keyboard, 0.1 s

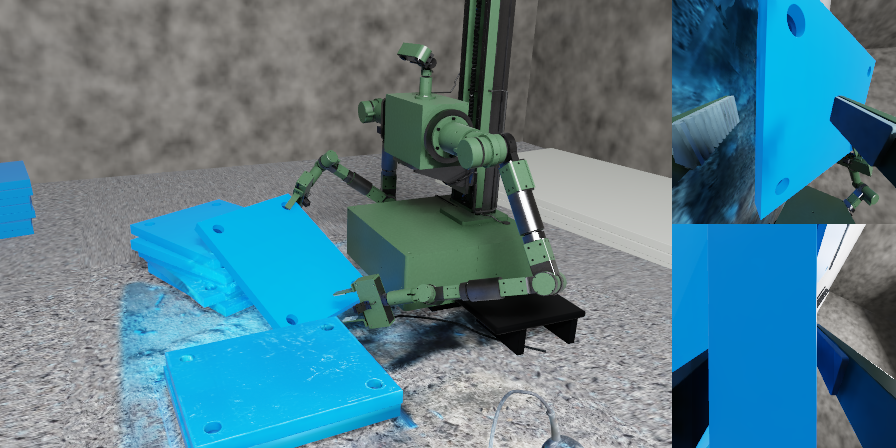R -180 706 2079, -42 40 -81, 24 -82 -52, 49. L 22 873 1643, -82 38 43, -34 -92 18, 83. Camera 965, 0 34 94, 100 0 0

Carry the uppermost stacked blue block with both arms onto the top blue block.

R> a1 r1 s1 x46
